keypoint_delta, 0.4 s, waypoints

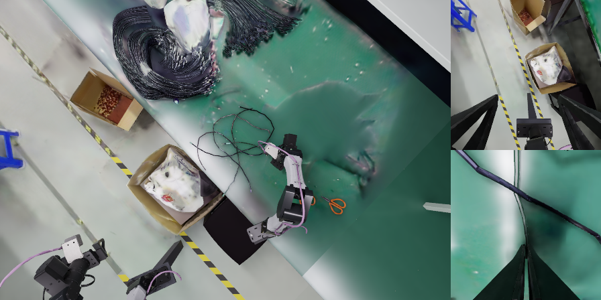R 271 1222 115, -2 100 1, 63 0 77, 3. L -508 935 -240, -17 89 41, 92 -1 40, 90. Camera 1235, 0 99 14, 100 0 0

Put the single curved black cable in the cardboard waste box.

R575378411535500537528493530
